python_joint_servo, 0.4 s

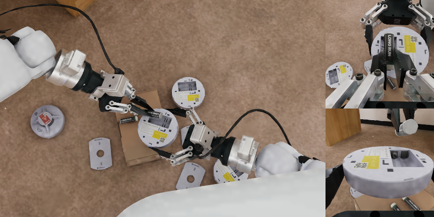R joints -60 52 -17 85 22 25 -20, 357 13 219, 49 85 -18, 87 -50 0, 97. L joints -19 -58 96 -65 -61 -34 60, 386 23 260, -41 -73 -55, -88 48 0, 13. Camera 102 37 1192, 30 -5 -95, -16 -99 0
right.servo_j([-1.043, 0.905, -0.301, 1.486, 0.384, 0.429, -0.347])
right.gripper.move(0.097)
left.servo_j([-0.323, -1.015, 1.682, -1.132, -1.062, -0.588, 1.041])
left.gripper.move(0.013)

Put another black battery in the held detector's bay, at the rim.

right.servo_j([-1.022, 0.937, -0.309, 1.465, 0.372, 0.414, -0.345])
right.gripper.move(0.056)
left.servo_j([-0.256, -1.047, 1.625, -1.045, -1.067, -0.631, 1.096])
left.gripper.move(0.000)
